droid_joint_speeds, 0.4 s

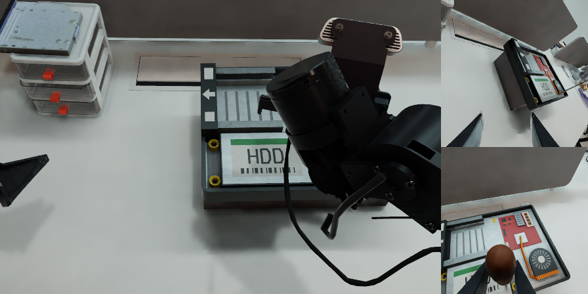R joints 46 80 83 -49 51 38, 338 -150 310, 85 -22 -48, -25 -97 1, 23. L joints 16 53 34 -8 54 -21, 297 240 213, 71 -64 -29, -31 -65 69, 44. Camera -11 -3 701, 57 -1 -82, 0 -100 2

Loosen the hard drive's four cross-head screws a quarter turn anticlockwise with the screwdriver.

[0.00, 0.00, 0.00, 0.00, 0.00, 0.01, 1.00, 0.00, 0.00, 0.00, 0.00, 0.00, 0.00, 0.50]
